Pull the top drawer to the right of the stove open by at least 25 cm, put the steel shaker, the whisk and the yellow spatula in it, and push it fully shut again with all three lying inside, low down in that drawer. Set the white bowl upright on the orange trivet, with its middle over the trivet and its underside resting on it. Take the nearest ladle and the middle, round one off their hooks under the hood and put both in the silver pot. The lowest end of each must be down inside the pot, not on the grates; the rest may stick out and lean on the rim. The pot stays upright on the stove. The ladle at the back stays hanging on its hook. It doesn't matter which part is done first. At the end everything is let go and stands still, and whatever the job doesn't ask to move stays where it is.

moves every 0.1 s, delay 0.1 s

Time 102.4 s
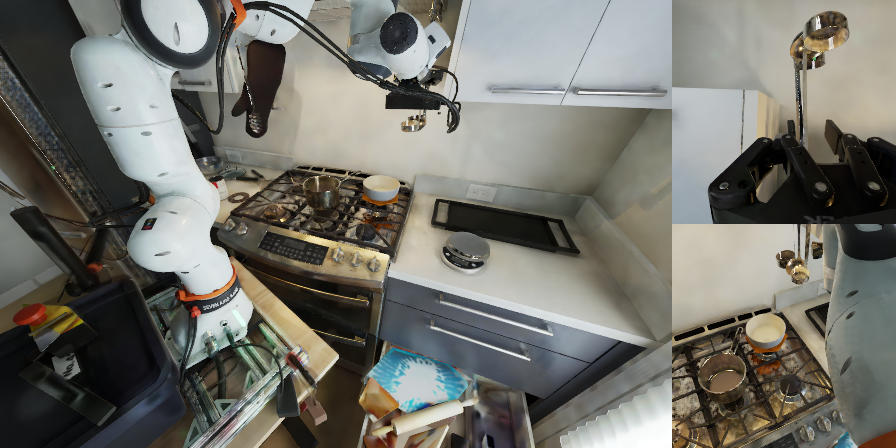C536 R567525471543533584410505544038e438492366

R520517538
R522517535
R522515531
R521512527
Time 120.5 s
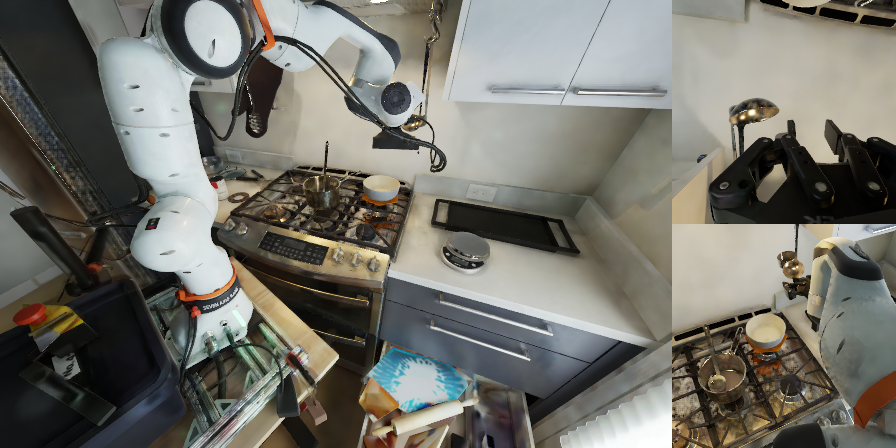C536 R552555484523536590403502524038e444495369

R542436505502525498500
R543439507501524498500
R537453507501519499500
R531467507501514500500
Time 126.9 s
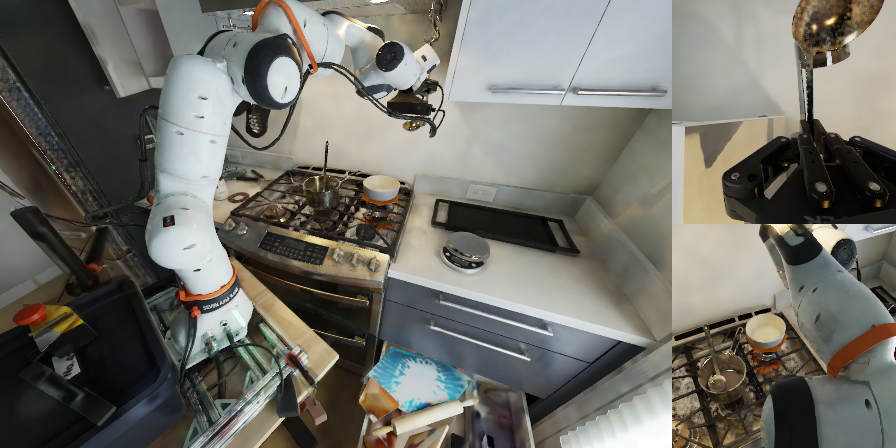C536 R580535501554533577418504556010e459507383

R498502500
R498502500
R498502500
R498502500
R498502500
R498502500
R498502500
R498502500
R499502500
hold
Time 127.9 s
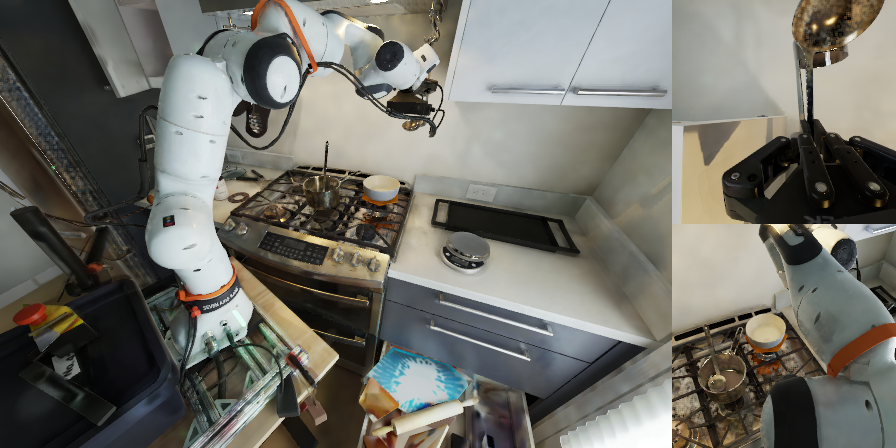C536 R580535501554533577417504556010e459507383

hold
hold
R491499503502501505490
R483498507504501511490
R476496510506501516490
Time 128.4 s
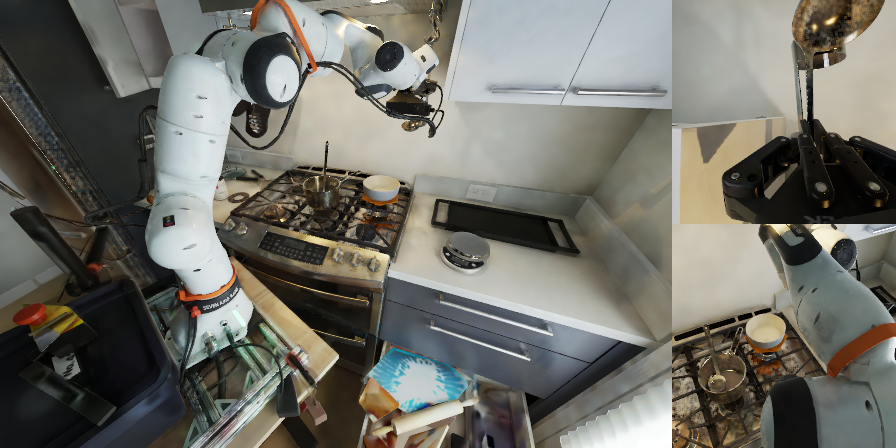C536 R579535501553534578417502556010e458506383

R472493511506501517490
R473492510506501516490
R475491509505501515490
R480491506504501513490
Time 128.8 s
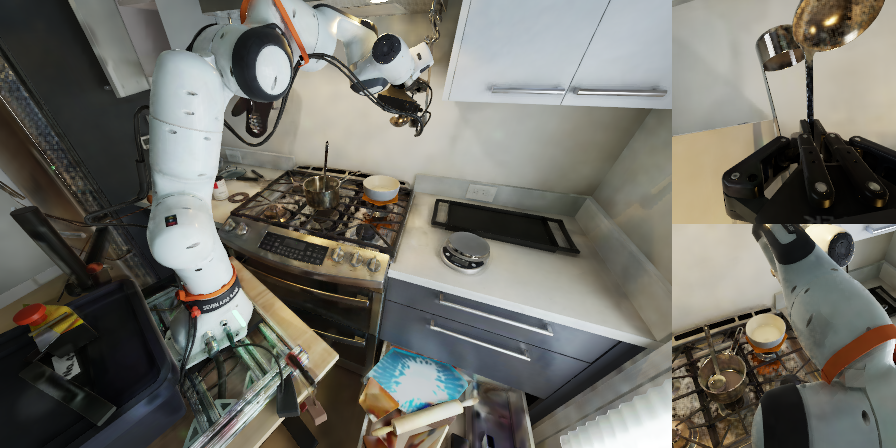C536 R571533505547536581418485555010e455504382

R485491505503502510490
R490490503501502507490
R493489503500502505490
R489490505500501503490
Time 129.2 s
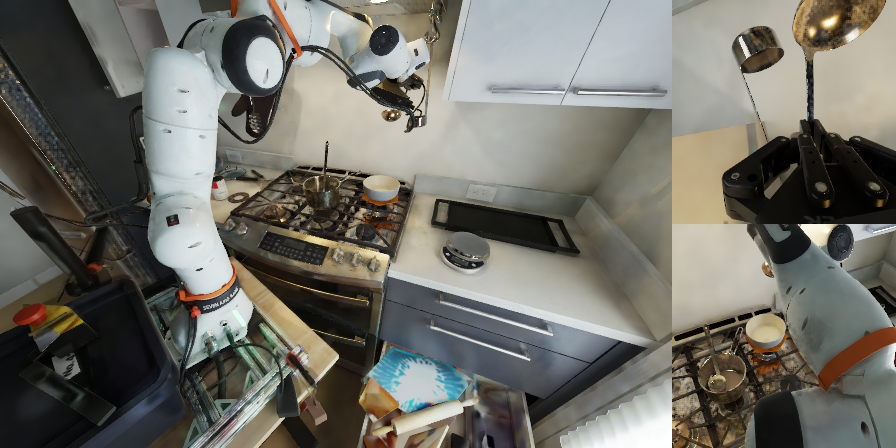C536 R566530506544537582420475554010e452502381

R484492507
R475500506499501501490
R467507503498500501490
R465517493497499501490
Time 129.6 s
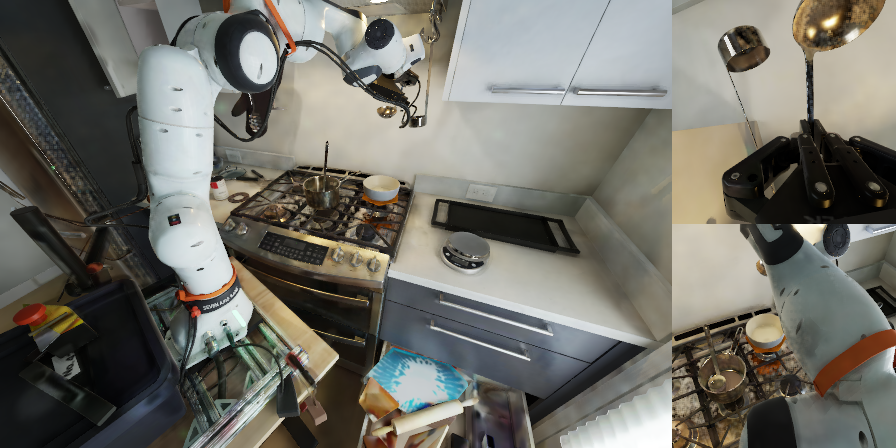C536 R561528508542538582419474553010e449500381

R467524483497499501490
R469528475496498500490
R472530469496497499490
R472530468496497499490
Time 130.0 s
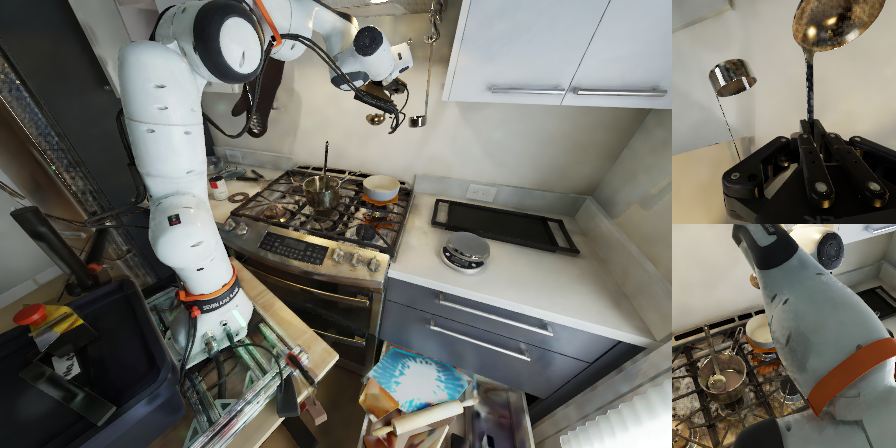C536 R551535505538542583418474551010e443497377

R470529468496496499490
R468529471495495499490
R467528472495494499490
R466528476496494500490
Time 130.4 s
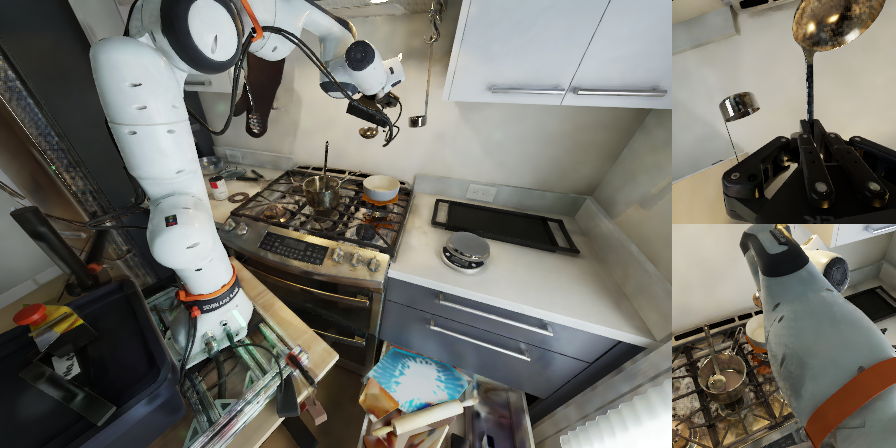C536 R543545497535545582416477549010e437493373

R466529479496493500490
R465529485496493500490
R464529489496493499490
R464529495496493499490
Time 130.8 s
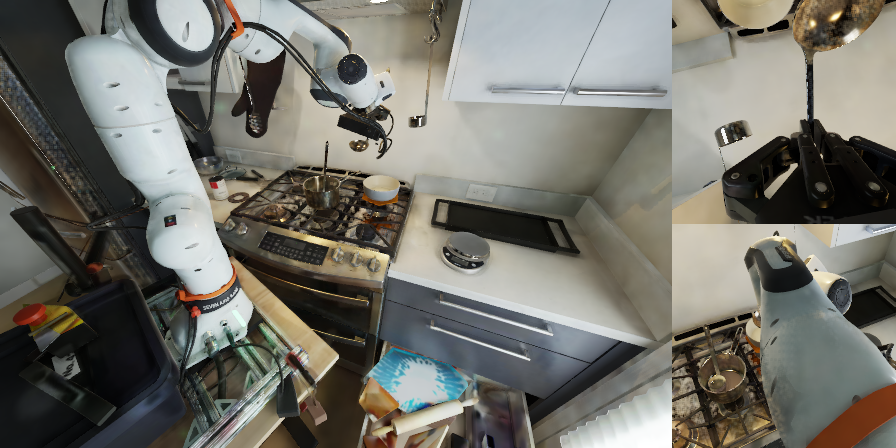C536 R532555491529549582413479544010e431491369

R463528500496493499490
R464527507496493500490
R464526512496494500490
R465524518497494500490
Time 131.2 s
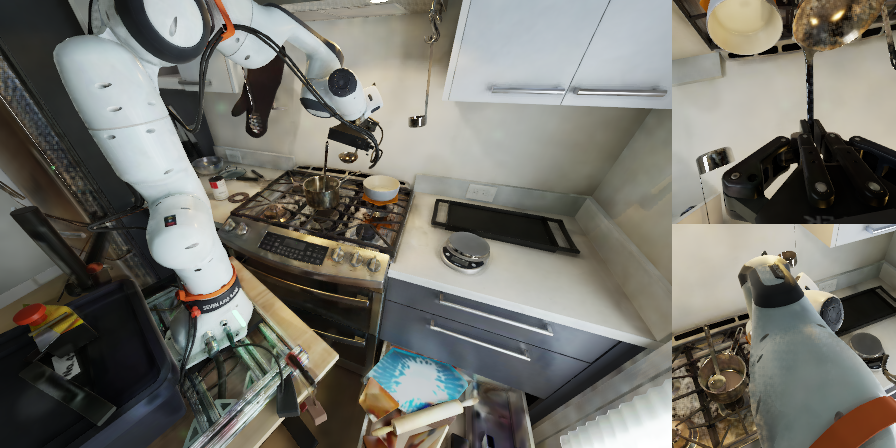C536 R521566490523554581410481538010e427491368

R466523522497494500490
R469523526497494499490
R471524529497495499490
R474525531496496499490
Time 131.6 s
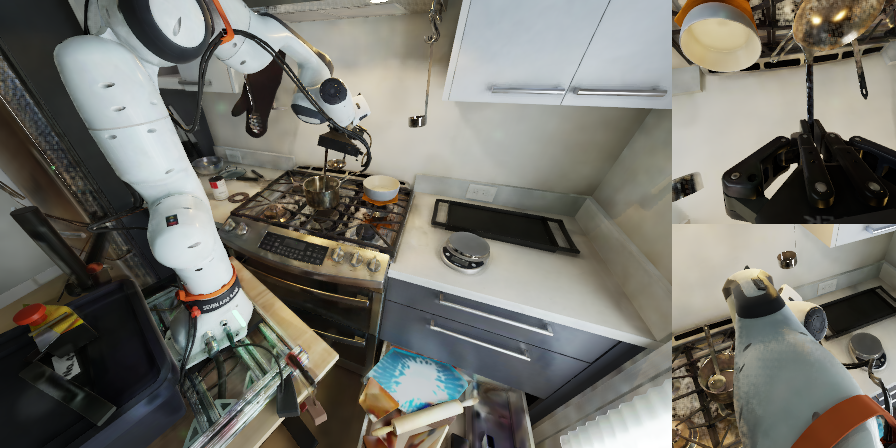C536 R509574494515557580407481531010e427491369

R475527533496496499490
R477526533496496499490
R480524532497496498490
R488517529497497498490
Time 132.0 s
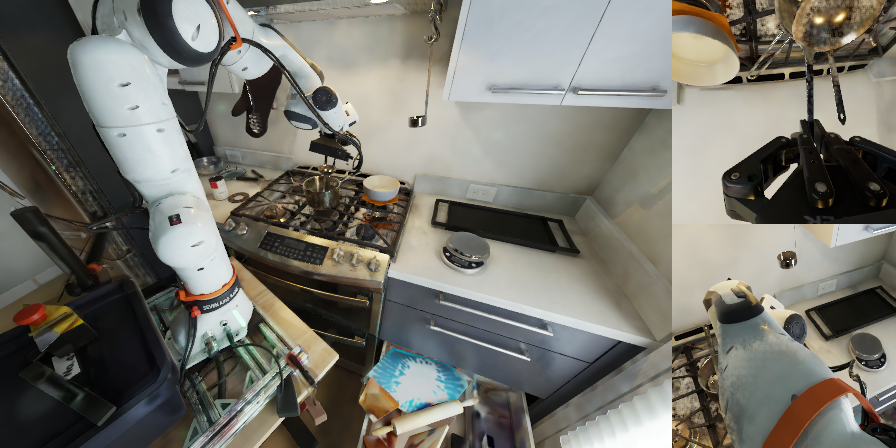C536 R498582500510561579405481526010e429492372

R492513528498498498490
R496509527
R498507526499499498490
R499506525
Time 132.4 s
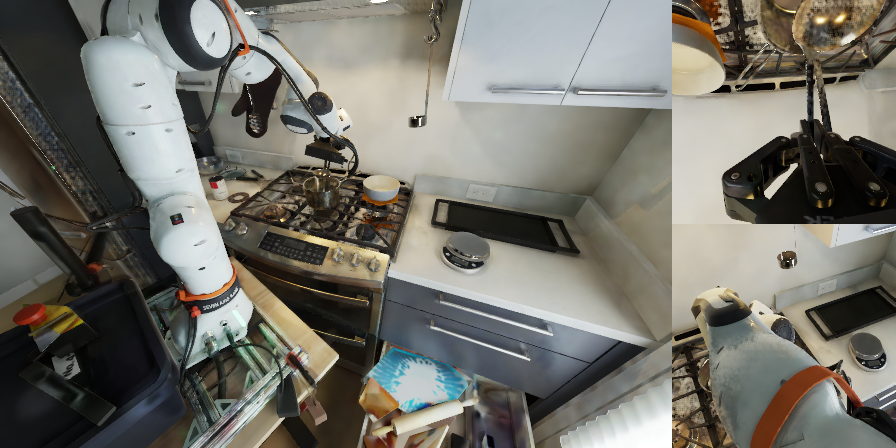C536 R492587504507563577404482523010e431493375

R501504523
R502504522499500498490
R503502520
R503502520
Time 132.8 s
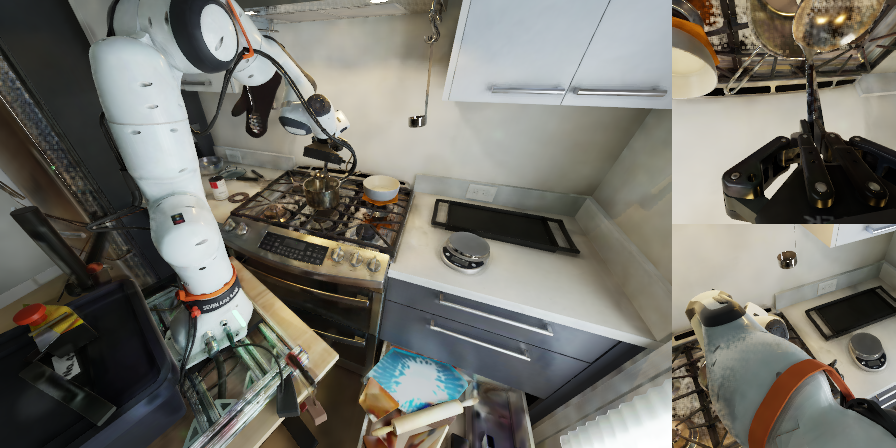C536 R490590506505564577404482521010e432494377

R503502520500501498490
R503501520
R504500519
R506498518
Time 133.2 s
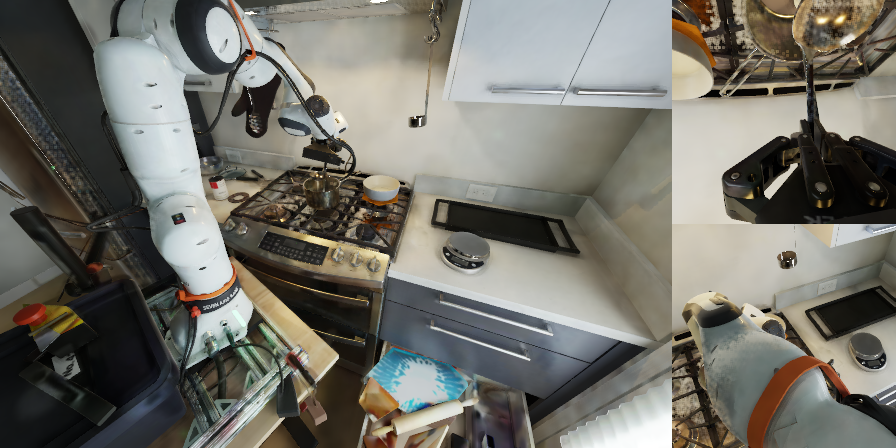C536 R488591507505565576404483521010e433494378

R508497517
R508497516
R508497516
R508497515
R508497515
R508497515
R508497515
R508497515
R507498514
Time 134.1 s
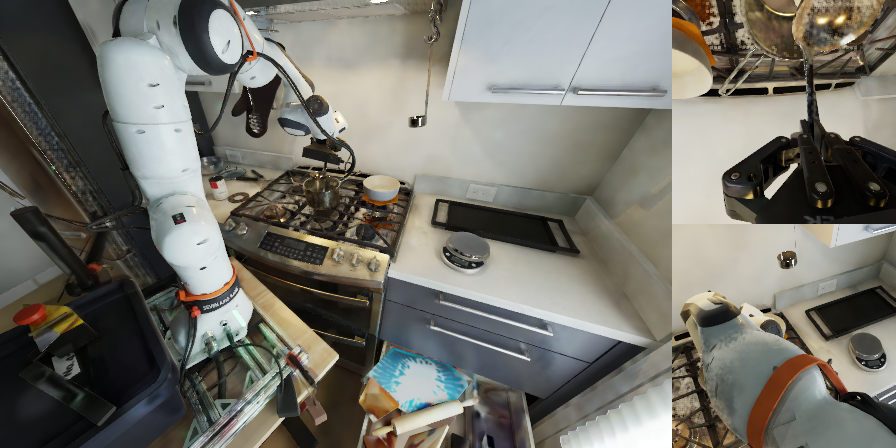C536 R489591508506564576404484521010e433494378

R505500511
R503501506
R502501503
hold
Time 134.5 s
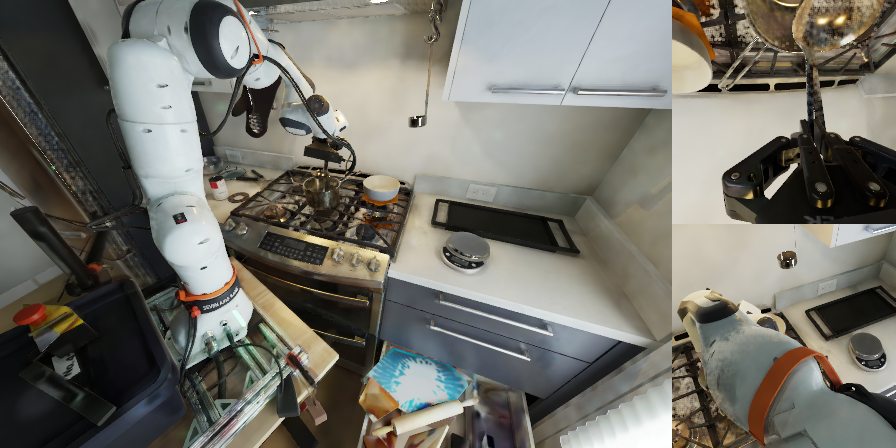C536 R490591511507564577403485521010e435495380

hold
hold
hold
hold
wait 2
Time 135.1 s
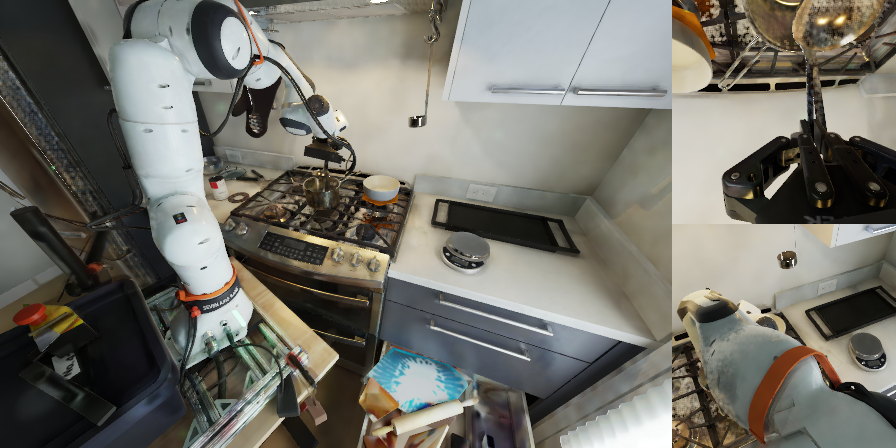C536 R490591512507564577404485521010e435496380

hold
hold
R500514499
R500528498
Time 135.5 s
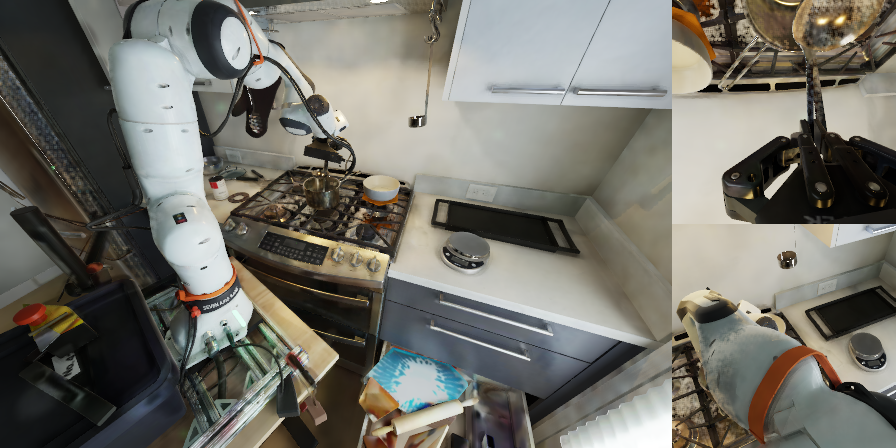C536 R490591512507564576404484522010e436496381

R499542497
R498550496
R499552497
R499548498
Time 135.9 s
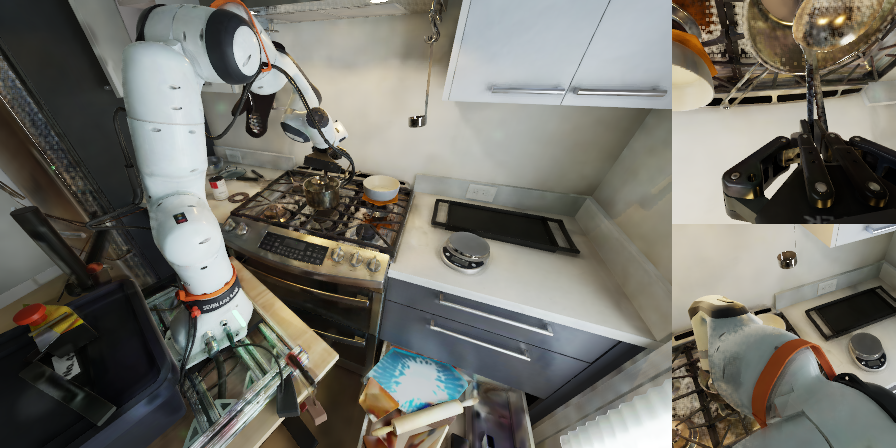C536 R489602509507565576404484523010e439498384

R500534501
R502527502
R501521502
R500518502
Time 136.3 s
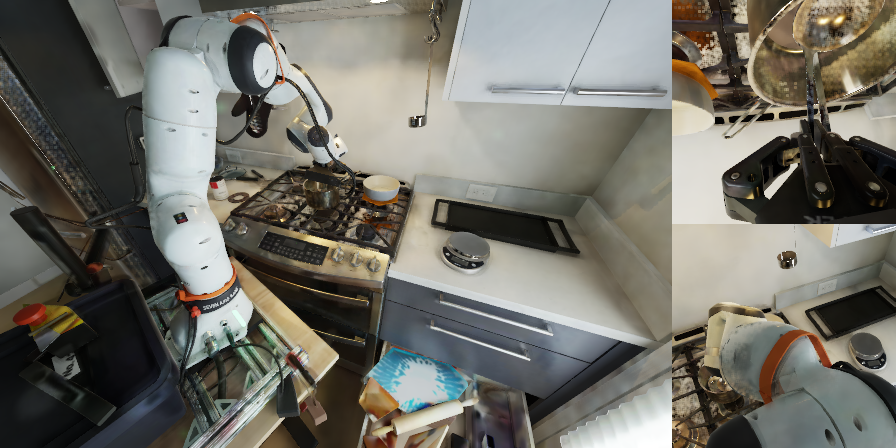C536 R489615508506565575404483522010e445502388

R499516502
R500513503
R500510503
R500507504
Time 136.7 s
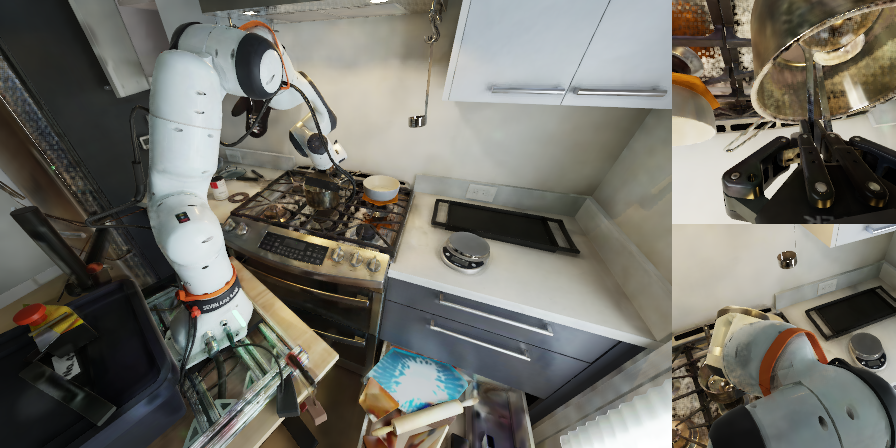C536 R489620507507566575404484523010e447504390

R499507503
R499507503503499500490
R499507503503499500490
R499505503503499500490
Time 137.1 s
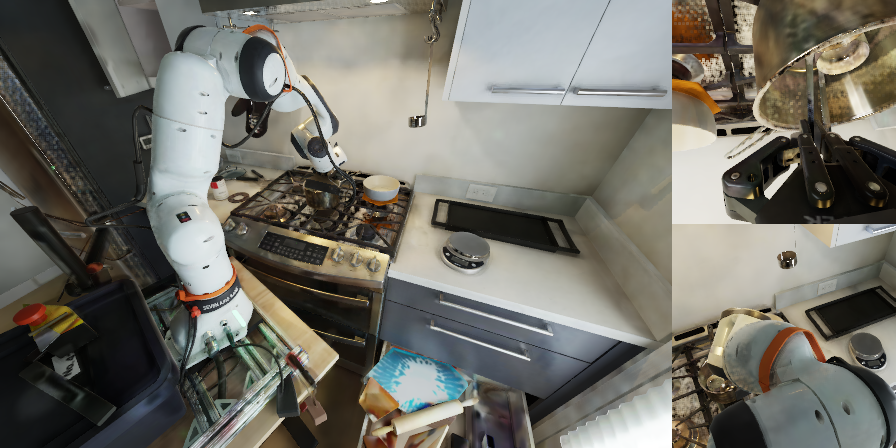C536 R489623507507566575404484523010e447505391

R499502503503499499490
R498500504503499499490
R498499504503499499490
R498498504503499499490
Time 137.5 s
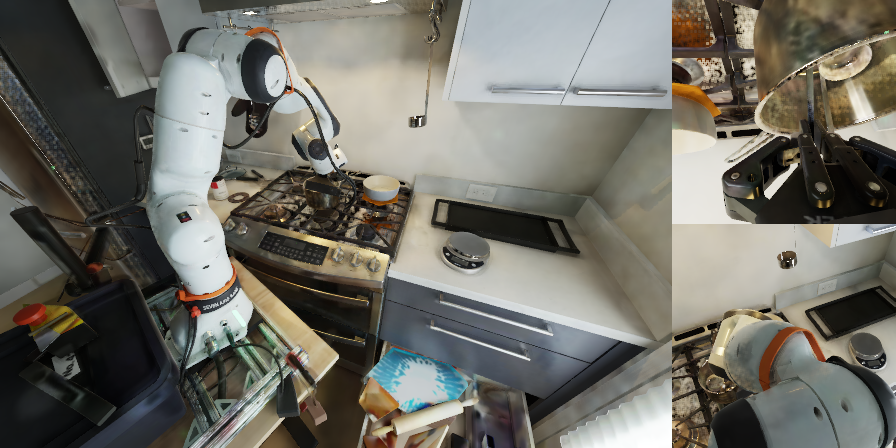C536 R489624507507566575404484523010e448506392

R499498503
R499498503
R499498503
R499498503
R498498503
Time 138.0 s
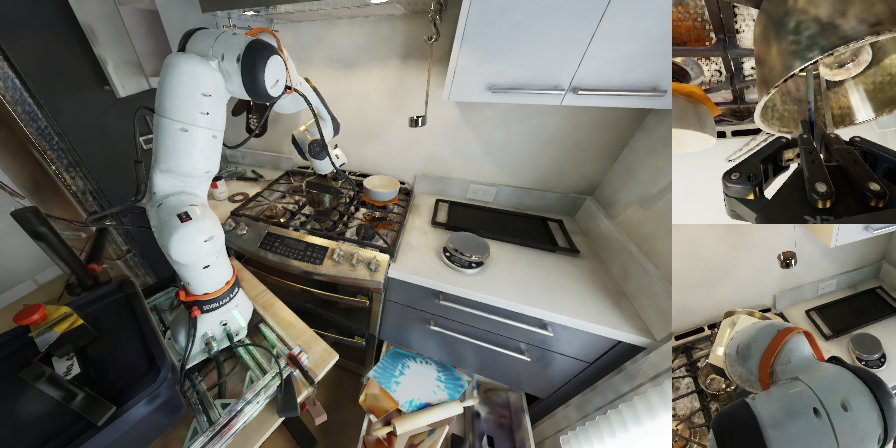C536 R489624507507566575404485523010e448506392

R499499503
R499499502
R498499502
R498499502
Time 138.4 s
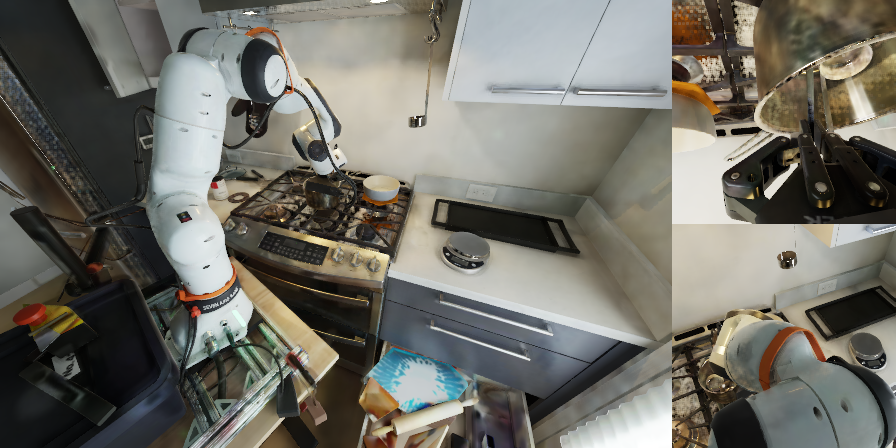C536 R489624507507565576404485523010e448506392

R498499502
R498499502
R498499502
R498499502
R498499502
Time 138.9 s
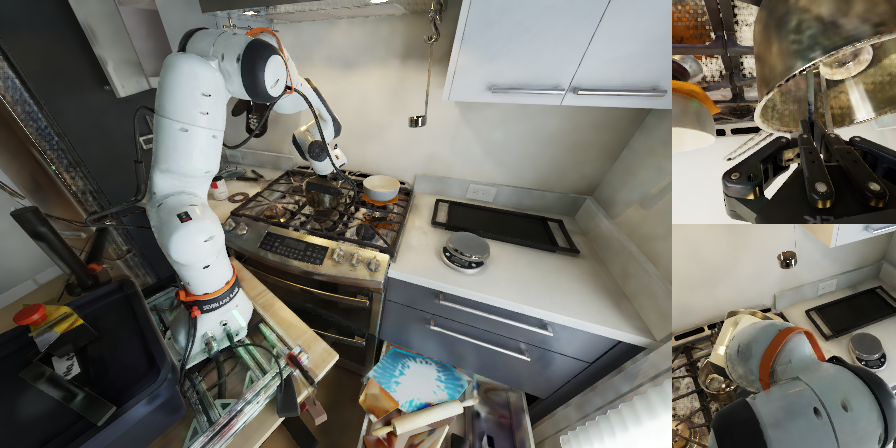C536 R489624507507565576404485522010e448506392

R499499501
R499499501500500501518
R499499500500500501518
R499499500500500501518
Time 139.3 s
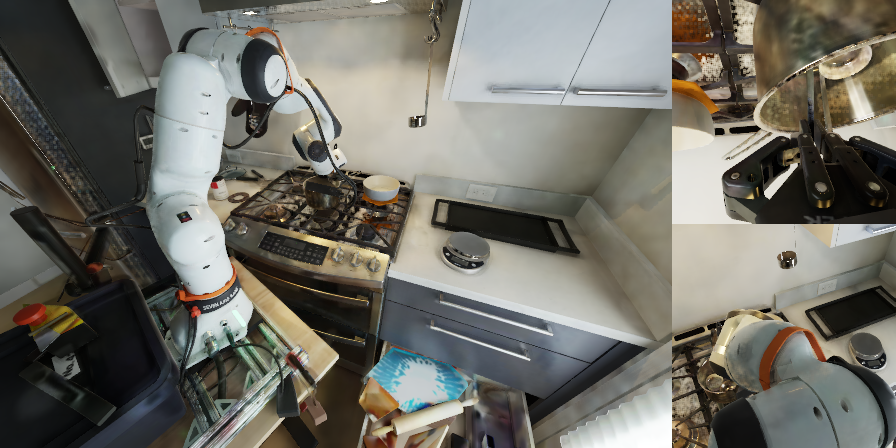C536 R489624508507564576404485522014e448506392

R500499498500500500510
R499491488
R499483478
R498473467499500500512
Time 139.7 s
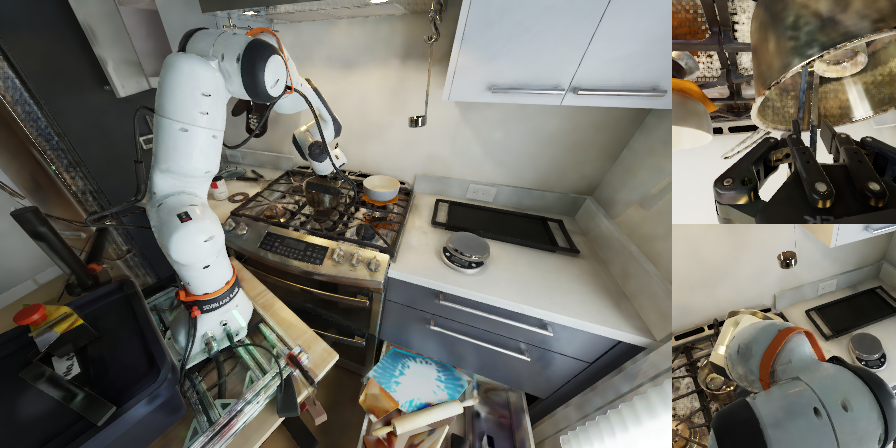C536 R489624508507564577404485521028e448505391

R496464457499500501512
R493451446499500501539
R490441438499500501530
R489454447498500500540
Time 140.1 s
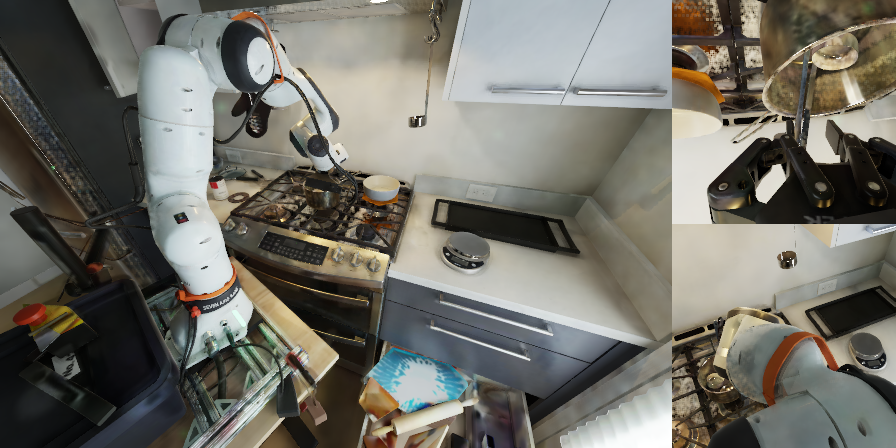C536 R490615501507563577404484522044e442500385

R488459449498500500538
R487466452497499500530
R489479462497499501521
R492489470497500501513
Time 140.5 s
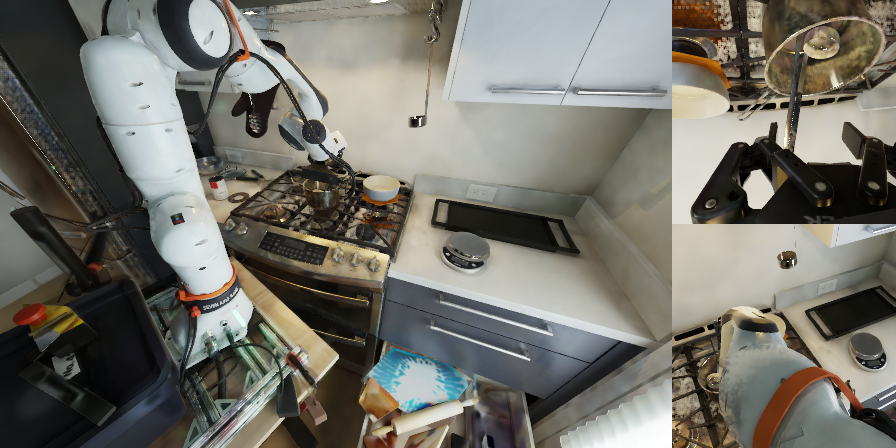C536 R488602491507562578403485521077e430492374

R494497478497500501500
R496502483497500501500
R498503486497500501500
R500502488
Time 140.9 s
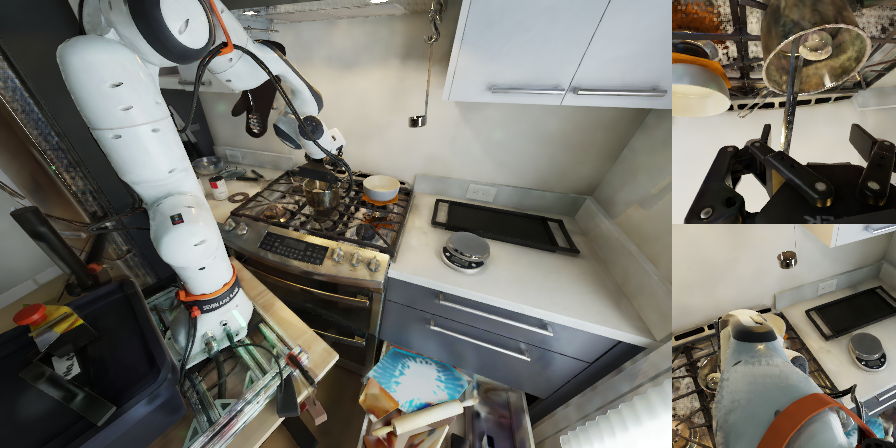C536 R487599488507562578404484521086e425491370

R500501489
R500501489
R500501489
R500501489
R500501489
R500501489
R499500490
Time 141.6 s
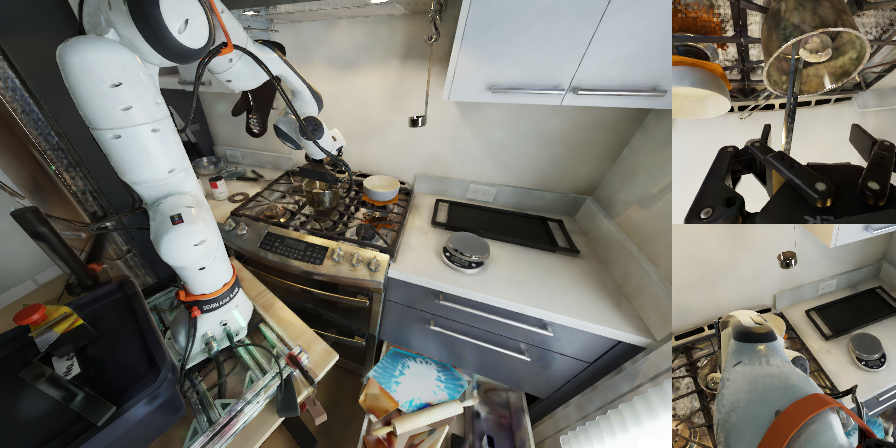C536 R487600487507563577404484521086e425491370

R498499493
R498498496
R498498499
hold
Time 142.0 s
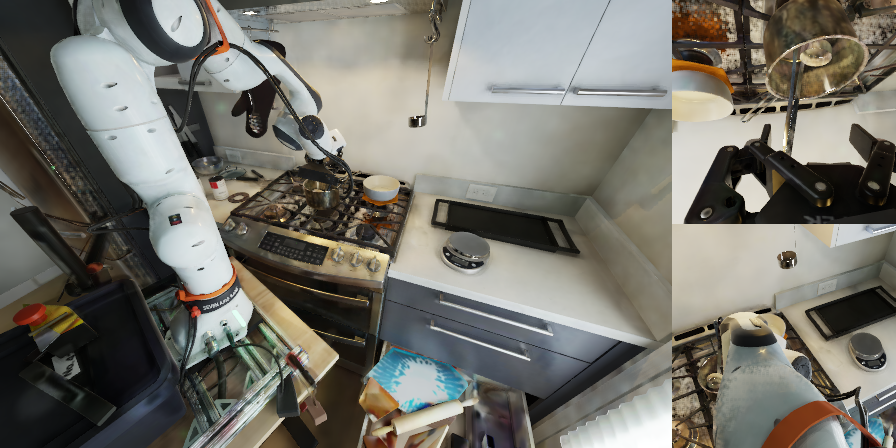C536 R487600485507564576404484522086e424491369

hold
hold
hold
hold
hold
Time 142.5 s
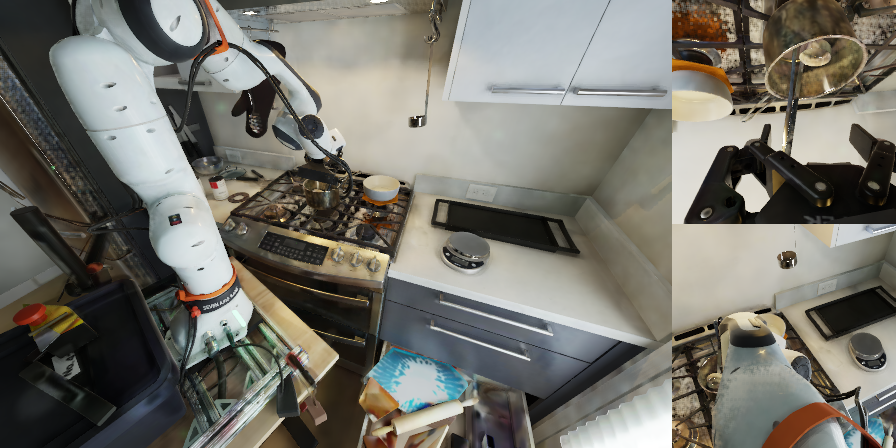C536 R487600485507564576404484522086e423490369

hold
hold
hold
hold
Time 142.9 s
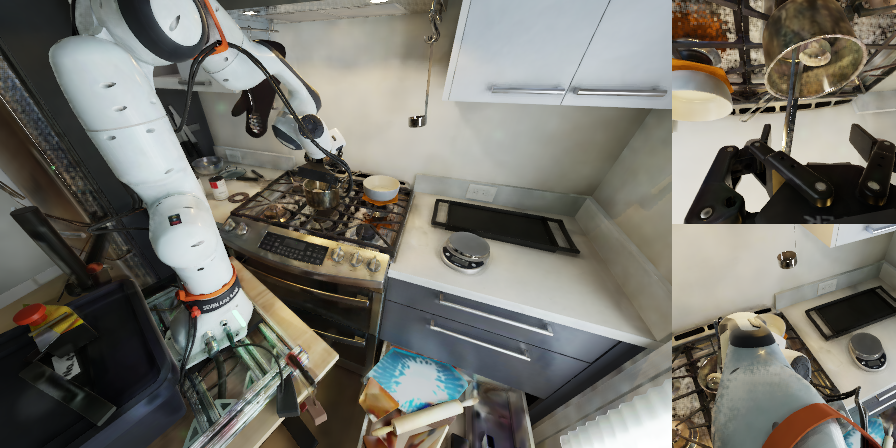C536 R487600485507564576404484522086e423490369

hold
hold
hold
hold
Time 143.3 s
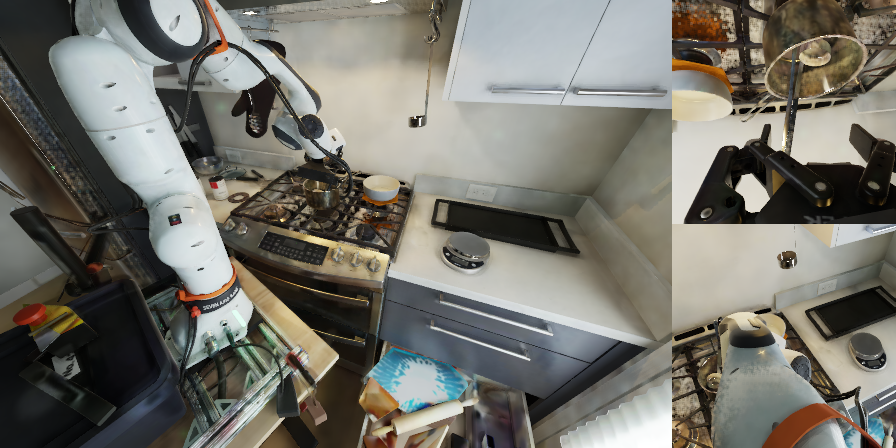C536 R486600485507564576404484522086e423490369

done
